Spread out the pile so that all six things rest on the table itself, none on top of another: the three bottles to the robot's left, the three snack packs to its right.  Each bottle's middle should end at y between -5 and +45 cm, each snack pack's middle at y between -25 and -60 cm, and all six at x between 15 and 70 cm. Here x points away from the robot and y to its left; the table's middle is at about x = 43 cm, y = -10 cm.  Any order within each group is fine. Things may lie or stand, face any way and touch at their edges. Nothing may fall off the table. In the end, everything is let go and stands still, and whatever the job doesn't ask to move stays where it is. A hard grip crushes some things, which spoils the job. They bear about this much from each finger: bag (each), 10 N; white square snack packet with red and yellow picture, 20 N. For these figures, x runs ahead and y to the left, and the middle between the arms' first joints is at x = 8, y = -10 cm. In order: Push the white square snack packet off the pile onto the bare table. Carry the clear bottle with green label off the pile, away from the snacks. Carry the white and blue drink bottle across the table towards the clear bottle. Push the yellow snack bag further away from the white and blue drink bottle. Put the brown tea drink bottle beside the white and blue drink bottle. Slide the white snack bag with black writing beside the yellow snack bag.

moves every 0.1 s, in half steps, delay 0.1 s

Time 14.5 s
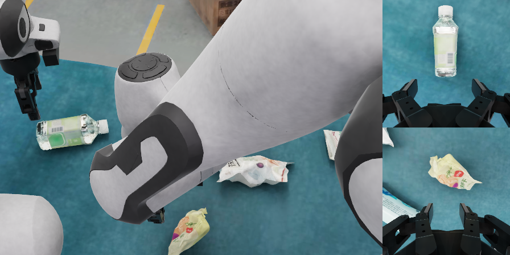C549 R488677355500600500497500400042e545536289 L418674416500600500520500402085e431539326

hold
hold
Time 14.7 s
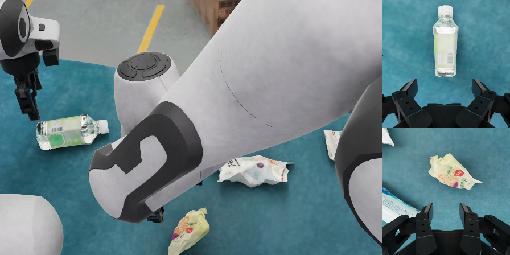C549 R488677355500600500497500400042e545536289 L418674416500600500520500402085e431539326

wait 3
R492504491500496500500 L514500502
R483508484500494500500 L531500505500504500500
R479538481500494502500 L573500510500508500500
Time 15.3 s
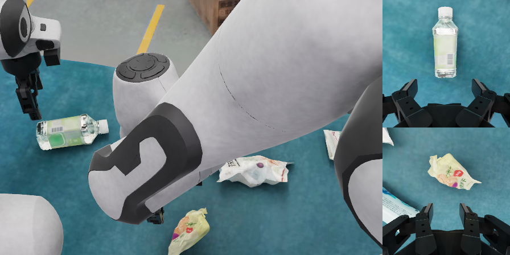C549 R487677354501600499499499400042e544536290 L420674417500600500519500402085e431539326

R481566485 L602500514500508500500
R493594493 L625500518500510500500
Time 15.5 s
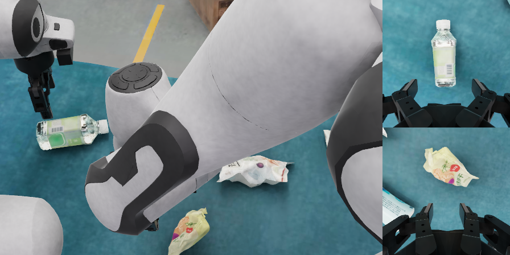C549 R485681352500600499501499400042e543537294 L428674418500600500516500401085e432539326

R498598502 L627502520500512500500
R505580507 L625502522498512500500
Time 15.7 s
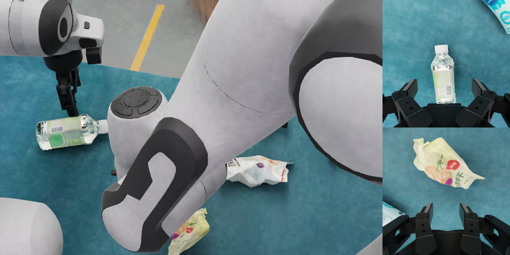C549 R485691351500600499502499400042e541540307 L442674419500600500511500401085e435539327

R509560507 L627502520498512500500
R523528504 L627502522500512502500
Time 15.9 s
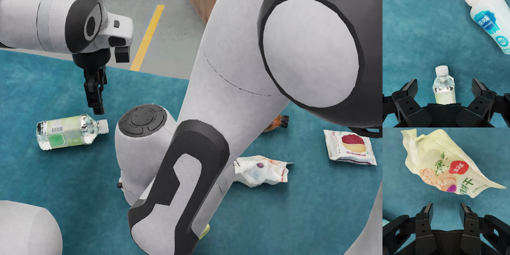C549 R486700351500600499501499400042e539544317 L456674421501600500506500400085e437540330

R539512502 L627502522500512502500
R557506501500498500500 L627504522500512502500
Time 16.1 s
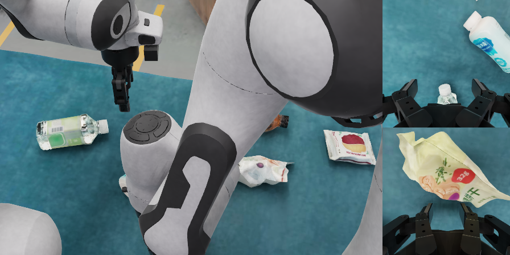C549 R489702352500600499501499400042e538545320 L470674423500600500501500400085e440542334

R563502502 L627502524500512500500
R573498502498500498500 L625502522500512500500
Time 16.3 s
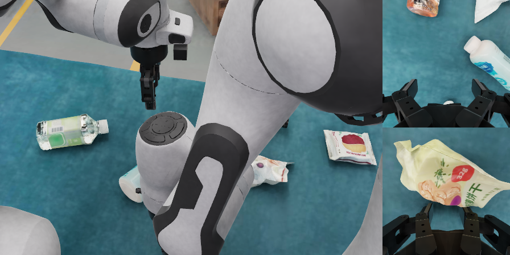C549 R495703352500600499502499400042e540544320 L484674425501600500496500400085e443544338

R581496501495500497500 L627502522498512502500
R589494502493500497500 L627502524500512502500
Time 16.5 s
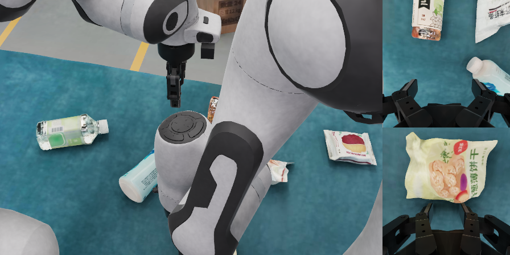C549 R503703352501600498502498400042e543543319 L498674427501600500491500400085e447546343

R589494500493500497500 L629502523500512502500
R589496500491500497500 L617504521500510502500
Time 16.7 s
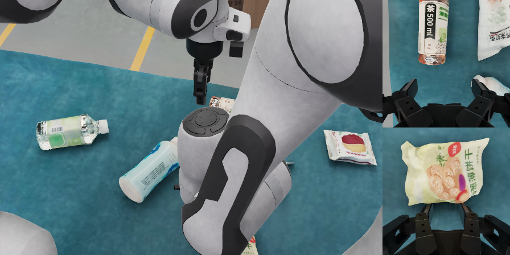C549 R512703352502600495502495400042e547542317 L512674429501600500486500401085e451550347

R587496500491500497500 L609502521500508502500
R587496500490500500500 L576502516500506502500
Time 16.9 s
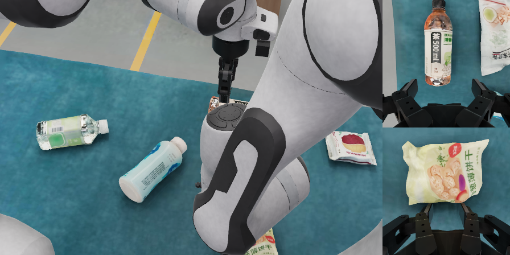C549 R519702352503600493502493400042e549541315 L522674430501600500483500402085e455553351

R589494500488500500500 L546502511500504502500
R587494500488500502500 L513502508
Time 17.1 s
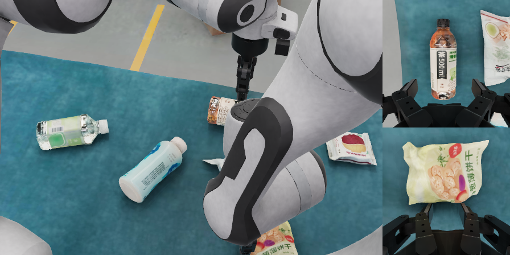C549 R531702352504599488502488401042e552540313 L532674432500600500480500402085e459558354

R584494503488500502500 L501504506
R561496500492500501500 L496504501
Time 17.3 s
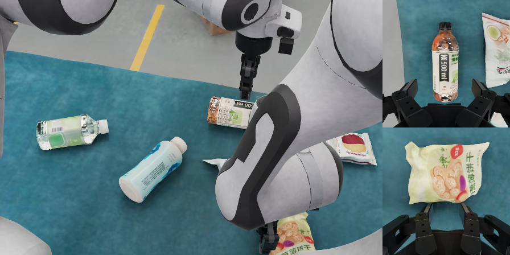C549 R538702352503599484502484401042e554540312 L533674432500600500479500402085e460558355

R540496499494500499500 L498504500
R514498500
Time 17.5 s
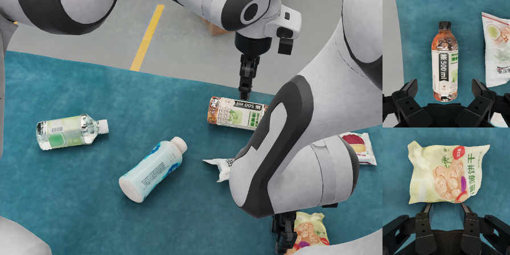C549 R546701352503598481502481402042e556539312 L533674432500600500479500402085e460558355

R504498499
hold
